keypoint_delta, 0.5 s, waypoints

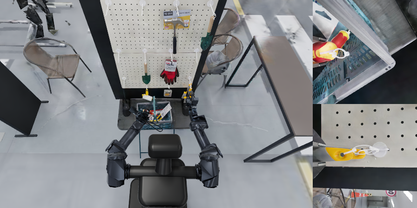R 299 1219 849, -3 0 100, 100 1 3, 23. L -61 1414 762, 18 71 68, 54 -65 54, 32. Camera 1515, 1 86 52, 100 -2 0

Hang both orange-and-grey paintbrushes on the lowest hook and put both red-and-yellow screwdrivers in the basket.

R500501500478500500523500501 L500500500510488510491512490
